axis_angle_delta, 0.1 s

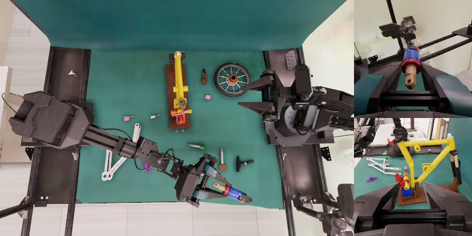R 40 -186 261, 6 98 -19, 100 -6 1, 38. L -239 -131 219, -40 -92 1, -90 39 -19, 27. Camera -150 25 793, 22 -2 -97, 0 -100 2

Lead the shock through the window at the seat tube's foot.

right position: 0.0 0.0 0.0; rotation: -0.23 -0.97 0.06 0.1; gripper: 3.8
left position: 2.2 -0.9 -4.8; rotation: 0.63 -0.18 0.76 2.6; gripper: 0.0
